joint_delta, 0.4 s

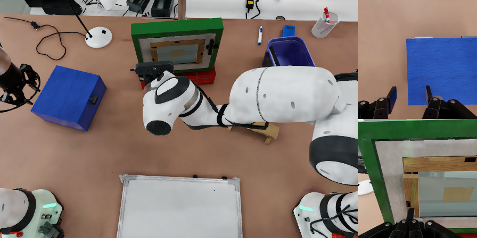R joints 54 39 8 -92 -97 131 124, 519 95 205, 90 11 -41, 12 -99 0, 0. L joints -10 -31 5 -156 3 125 -83, 358 507 244, 0 0 -100, 97 -25 0, 50. Camera 0 2 927, 38 0 -93, 1 -100 1

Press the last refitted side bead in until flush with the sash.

R494509499516507508487500 L500500500500500500500499
